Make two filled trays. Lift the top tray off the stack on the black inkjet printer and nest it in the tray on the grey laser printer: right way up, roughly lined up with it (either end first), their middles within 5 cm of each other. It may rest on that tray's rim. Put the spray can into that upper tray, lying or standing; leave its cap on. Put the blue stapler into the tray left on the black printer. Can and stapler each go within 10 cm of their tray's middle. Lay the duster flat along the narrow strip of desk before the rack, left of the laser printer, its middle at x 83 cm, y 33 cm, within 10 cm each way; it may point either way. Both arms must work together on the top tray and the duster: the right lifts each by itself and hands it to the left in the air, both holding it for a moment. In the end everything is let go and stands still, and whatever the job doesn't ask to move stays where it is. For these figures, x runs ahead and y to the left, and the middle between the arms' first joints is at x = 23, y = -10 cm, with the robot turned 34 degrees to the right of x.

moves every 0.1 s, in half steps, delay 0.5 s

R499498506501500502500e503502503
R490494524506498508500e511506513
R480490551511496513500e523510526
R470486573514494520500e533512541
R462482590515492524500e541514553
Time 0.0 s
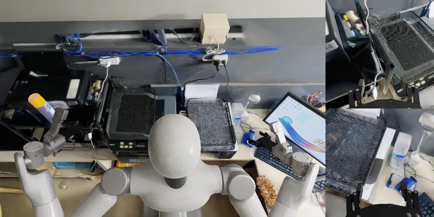C558 R616736353472559576593497537071e601731238 L403702355531557576593500462071e400707242

R458480601514494528500e546512564
R452482606510494529500e549508571
R450490607503496530500e551502578
R452498608497498528500e553492580
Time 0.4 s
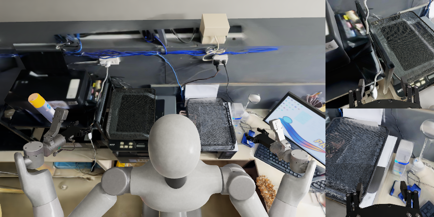C558 R614735358468554578593500538071e602732240 L403702355531557576593500462071e400707242

R458512601490502524500e551484580
R466524593483504519500e547476579
R475538580478506513500e544468574
R488548569473510508500e540462567
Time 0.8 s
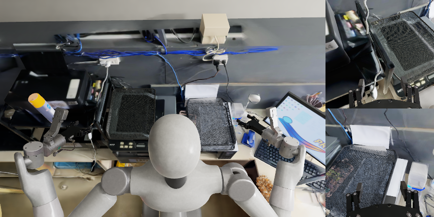C558 R604731381454537581589518542071e613734254 L403702355531557576593500462071e400707242

R504554554473512502500e535458560
R515552541472512497500e530458548
R524550528474514496500e523460540
R529540517479512493500e518464529
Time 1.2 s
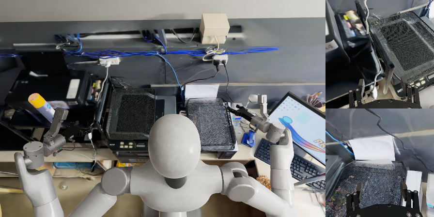C558 R596736401450536579585539536071e622731270 L403702355531557576593500462071e400707242

R526530510485510494500e512472519
R517516506491506496500e507484512
R508506502e503492505
hold
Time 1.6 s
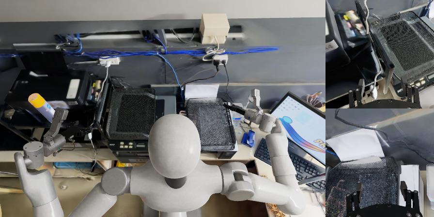C558 R597748410456551574586547519071e629723281 L403702355531557576593500462071e400707242

hold
hold
hold
R498508510500500500461
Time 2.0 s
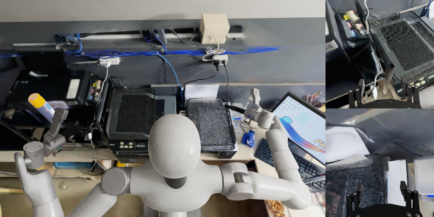C558 R601754412462559571588546509071e631718285 L403702355531557576593500462071e400707242

R494516517500500500461
R491512522500500500473
R488510524502500500492
R490512524
R488514524
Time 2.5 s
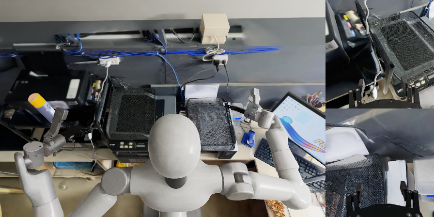C558 R601754412463559571589546508065e631718285 L403702355531557576593500462071e400707242

R488512526500500502500
R488512526
R492504517
R494498507500500500467
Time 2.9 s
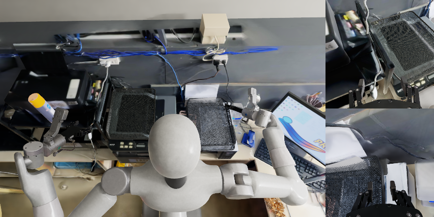C558 R600758416463560571589545508033e630720289 L403702355531557576593500462071e400707242

R498498501500500500467
R496500501502500500481
hold
hold
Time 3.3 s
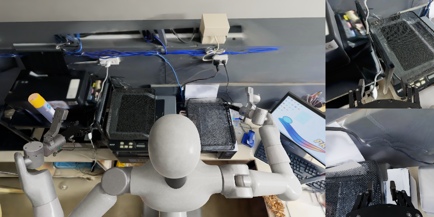C558 R598761421463560571589545508033e628724293 L403702355531557576593500462071e400707242

hold
R498488491499500504497
R500480484500500508497
R503476480500498508497
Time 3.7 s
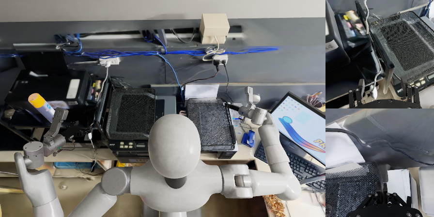C558 R598762421464560571589545508003e628724294 L403702355531557576593500462071e400707242

R503476480500498508497
R503476480501498506497
R501476480500498508497
R500480484501500506497
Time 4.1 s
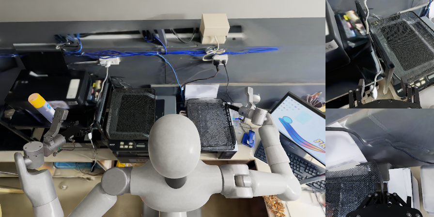C558 R597761420462560571588547507003e628724293 L403702355531557576593500462071e400707242

R502482484501500506497
R500478482500498508497
R500476482500498508497
R500476482500498508497
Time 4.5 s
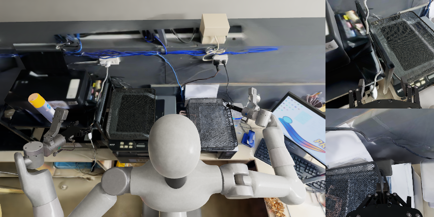C558 R598756416458557571585552508003e630721289 L403702355531557576593500462071e400707242

R499476479500498508497e507482481
R499476479500498508497e507482481
R500484484
R500492492
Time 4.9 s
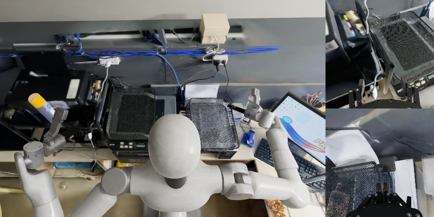C558 R598752412455555570582556509003e631719285 L403702355531557576593500462071e400707242

R499494498
R498494500
R498494501
R496494501
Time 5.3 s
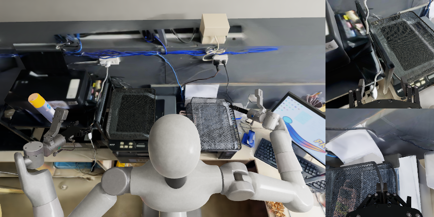C558 R598748408452553570579560509003e632717282 L403702355531557576593500462071e400707242

R496494501
R498494501
R498494501
R498494501
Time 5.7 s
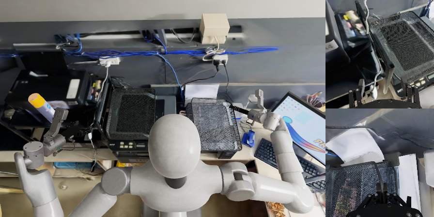C558 R599748408452553570579560509003e632717281 L403702355531557576593500462071e400707242

R498494501
R498494501
R498494501
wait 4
R490498498501498502497e496510499
R466494498505496503497e488530499
R433484498513490505497e475558500
R402470499521486507497e459582507
R374446501526484510497e442598517
R357420503533482510497e427606532
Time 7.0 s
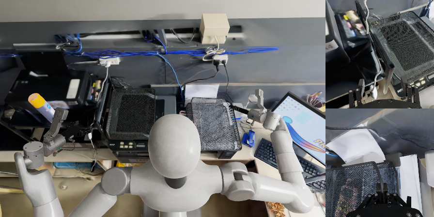C558 R598747408451552570579561510003e631718281 L403702355531557576593500462071e400707242

R352392502541482510497e411604545
R355370496545484511497e401594555
R367356489545488511497e397580562
R389354484545492511497e401562563
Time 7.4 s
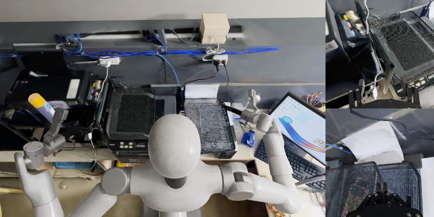C558 R583743407444544571576561522003e625729282 L403702355531557576593500462071e400707242

R410366479539494509497e410544557
R436392477529496507497e429528547
R464430485519498505497e454514530
R487470495509500504497e479506511
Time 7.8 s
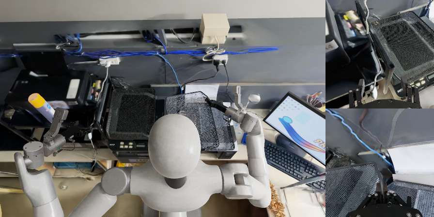C558 R554723407434522572570554547003e608748291 L403702355531557576593500462071e400707242

R496494499
hold
hold
hold
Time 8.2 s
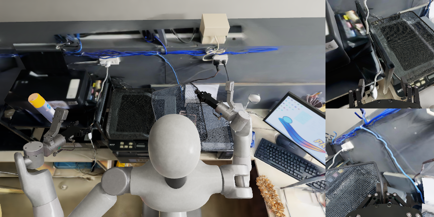C558 R538699403431501572565544561003e593757301 L403702355531557576593500462071e400707242

R499496506e497500505
R491486519503504505497e494498515
R481472539504512509497e490498526
R469462552505516512497e483496539
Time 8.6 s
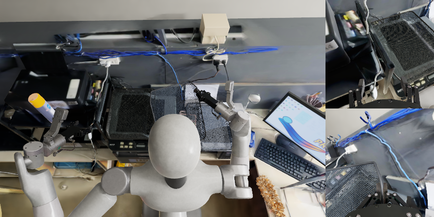C558 R537697402431499572565543563003e590757302 L403702355531557576593500462071e400707242

R456452555508516516497e476494550
R447448557506518520497e473490555
R436450553501518521497e471484563
R428450543501518523497e468480566
R423458531497518522497e468476564
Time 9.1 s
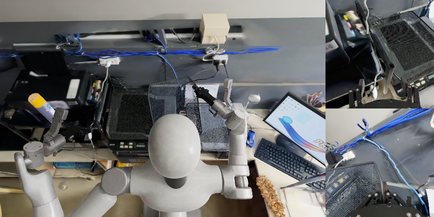C558 R535693408436494577567545559003e589757305 L403702355531557576593500462071e400707242

R419470520493516519497e468472564
R418478507492514517497e469470561
R424490499492512515497e471468555
R432496490493510513497e475470545
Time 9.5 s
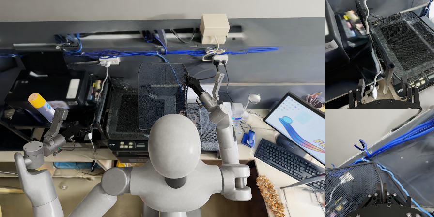C558 R524684420450484585568554550003e584754316 L403702355531557576593500462071e400707242

R443504489492508508497e479474538
R458502488495504505497e483478529
R475500492497502503497e490486516
R493496496e494494509
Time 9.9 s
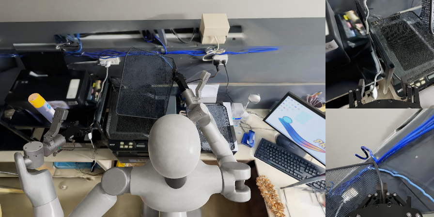C558 R509681424463484592565566537003e578749328 L403702355531557576593500462071e400707242

R500496500
R502496500
R502496500
R502496500
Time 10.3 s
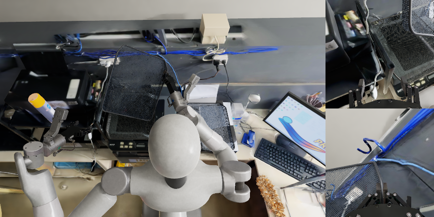C558 R498683422469487594562572530003e574745335 L403702355531557576593500462071e400707242

R502496500
R502496500
R502496500
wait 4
L501498502501502502500e500500500
L505494505507506506500e500500500
L512488509512512511500e500500500
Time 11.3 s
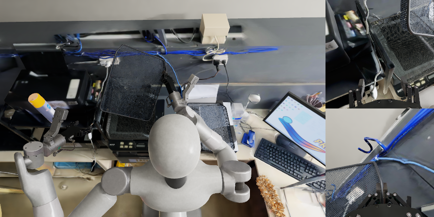C558 R498682422469487594562572530003e573744336 L403702355531557576593500462071e400707242

L518484510517518516500e500500502
L524478512522524522500e500502502
L528476511525528526500e498502501
L535478508526530529500e498500501
L540480505526534531500e497500503
L541484501525534533500e497500503
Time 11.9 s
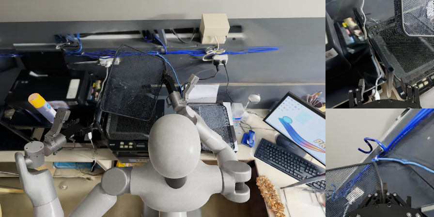C558 R498682422469487594562572530003e573744336 L404701356532554578591506458071e400707242

L542488498526534531500e497502503
L543492492524534530500e500502502
L537496490520530529500e500502502
L533500489516526526500e500500502
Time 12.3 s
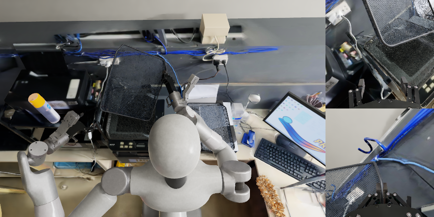C558 R498682422469487594562572530003e573744336 L411695359540546579574535443071e400708242

L527502490515522522500e500502502
L520504492511518515500e500502500
L512504495506510508500e500500500
L504502499e500500500
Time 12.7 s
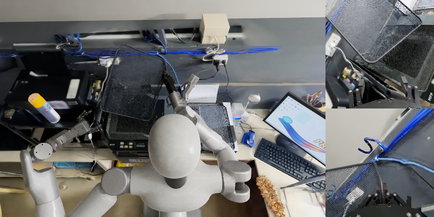C558 R498682422469487594562572530003e573744336 L419693358549542576547561436071e400708242

hold
hold
hold
hold
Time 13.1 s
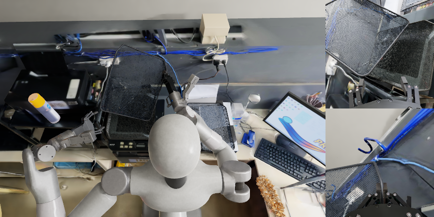C558 R498682422469487594562572530003e573744336 L424693356554542573528573437071e400708243

L509504506503506507500e491498510
L530510520511524525500e471496536
L558518532518544543500e449492566
L576526536524558555500e442486587
L579530531525560557500e447480592
L565530522521552550500e460478581
L542520512513536532500e477482554
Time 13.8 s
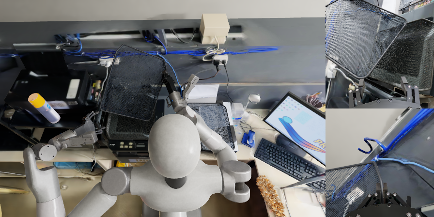C558 R498682422469487594562572530003e573744336 L426694357555543571520576438071e398708245

L518508504505514512500e491492522
hold
hold
hold
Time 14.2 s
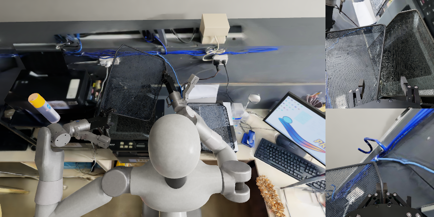C558 R498682422469487594562572530003e573744336 L440700364561555557467583455071e388705260

hold
L512508511e496498509
L542530532502502500500e492494525
L566546542504506501500e487490538
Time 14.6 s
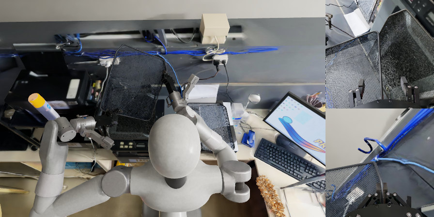C558 R498682422469487594562572530003e573744336 L444701365561559552454581462071e385703266

L559540528502508500500e491492531
L529520509e496496516
L508506500
L502500500
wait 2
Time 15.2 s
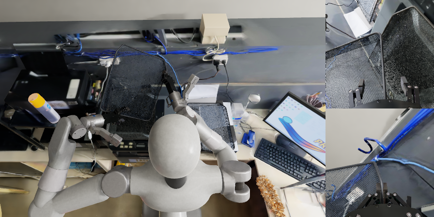C558 R498682422469487594562572530003e573744336 L452707372562558553454582465071e384702270

L500500500500500500460
L500500500500500500460
L500500500500500500460
L500500500500500500461
L500500500500500500473
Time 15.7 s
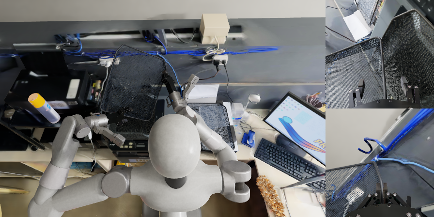C558 R498682422469487594562572530003e573744336 L454709372563558552453581466071e384702272

L500500500500500500490
hold
hold
hold
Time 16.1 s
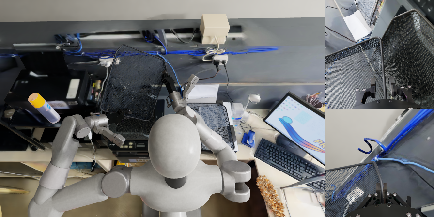C558 R498682422469487594562572530003e573744336 L454709372563558552453581466019e384702272

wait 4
R500502500500500500540
R500502500500500500540
R500502500500500500540
R500502500500500500539
R500502500500500500526
R500502500500500500513
